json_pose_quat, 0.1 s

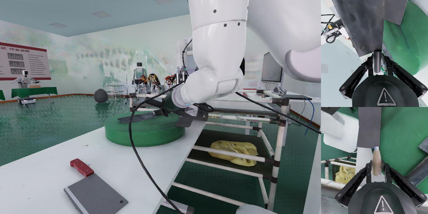R 315 -107 90, -15 22 -96, 94 34 -6, 35. L 303 125 178, 74 -61 -28, 6 48 -87, 31. Camera -98 709 306, 57 -80 -19, -82 -58 -2
{"right": {"position": [0.315, -0.107, 0.090], "rotation": [0.124, -0.570, -0.810, -0.048], "gripper": 0.035}, "left": {"position": [0.303, 0.125, 0.178], "rotation": [0.362, -0.182, 0.781, -0.476], "gripper": 0.031}}

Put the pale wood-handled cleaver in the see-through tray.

{"right": {"position": [0.316, -0.109, 0.112], "rotation": [0.125, -0.571, -0.810, -0.048], "gripper": 0.000}, "left": {"position": [0.294, 0.145, 0.193], "rotation": [0.361, -0.183, 0.783, -0.473], "gripper": 0.000}}
